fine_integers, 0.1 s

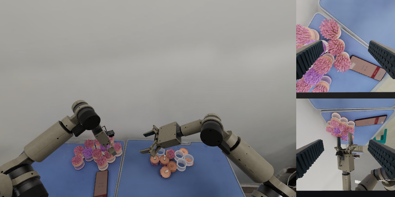R 479 21 221, 19 78 -60, -98 16 -11, 76. L 528 184 119, 14 -20 -97, -83 -56 0, 76. Base. Head 0 34. Camera 71 0 741, 83 -1 -56, -1 -100 0
47950,2136,22063,-15293,17103,6453,7560,52805,18372,11886,26543,-14174,3299,7560,0,0,0,2,5878

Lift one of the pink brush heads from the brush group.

47943,2150,22065,-15297,17084,6428,7560,52803,18364,11884,26538,-14142,3303,7560,1012,109,0,0,5881
